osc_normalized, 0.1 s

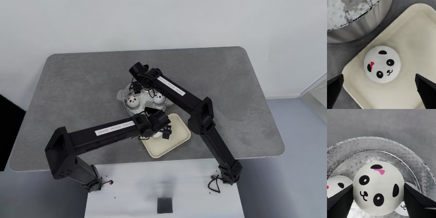R 450 64 115, 50 10 -86, 22 -97 1, 60. L 219 31 87, 38 -9 -92, -26 -97 -1, 92. Camera -98 -1 855, 49 -2 -87, -5 -100 0

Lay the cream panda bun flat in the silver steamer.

[0.045, 0.019, -0.107, -0.003, 0.010, 0.008, 0.13, 0.018, -0.008, -0.095, 0.004, 0.002, 0.014, -1.00]
